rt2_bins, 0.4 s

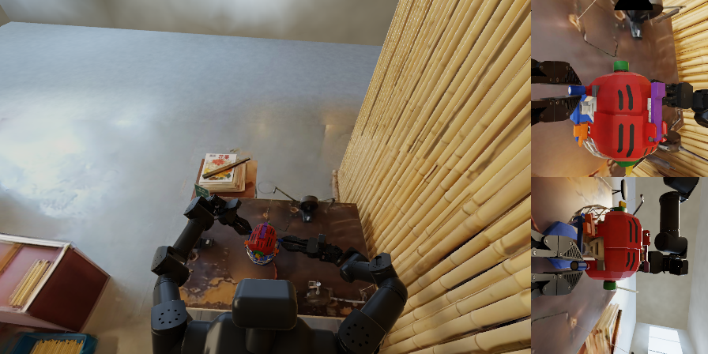R 488 -92 109, 28 93 -23, 96 -28 0, 17. L 532 90 120, -12 -66 -75, -98 19 -1, 17. Camera -99 -3 1261, 66 1 -75, 5 -100 2

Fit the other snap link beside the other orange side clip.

0 129 131 128 128 128 136 255 128 125 128 129 128 121 255
